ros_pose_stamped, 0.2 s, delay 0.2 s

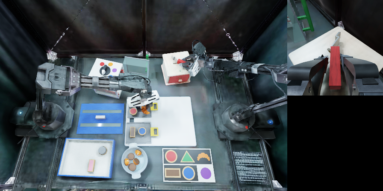R 291 -206 133, 44 73 -52, 85 -52 -1, 15. L 49 -2 63, 0 0 -100, -35 94 0, 25. Camera -255 -14 878, 42 1 -91, 1 -100 -1
right_pose: {position: {x: 0.2912, y: -0.2062, z: 0.1325}, orientation: {x: -0.762, y: -0.422, z: -0.425, w: 0.244}}
right_gripper: {position: 0.0154}
left_pose: {position: {x: 0.0493, y: -0.0023, z: 0.0629}, orientation: {x: -0.177, y: 0.984, z: 0.001, w: 0.001}}
left_gripper: {position: 0.0250}

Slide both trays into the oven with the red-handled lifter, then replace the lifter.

right_pose: {position: {x: 0.2967, y: -0.2043, z: 0.1616}, orientation: {x: -0.757, y: -0.423, z: -0.435, w: 0.244}}
right_gripper: {position: 0.0000}
left_pose: {position: {x: 0.0528, y: 0.0002, z: 0.0639}, orientation: {x: -0.178, y: 0.984, z: 0.000, w: 0.002}}
left_gripper: {position: 0.0136}
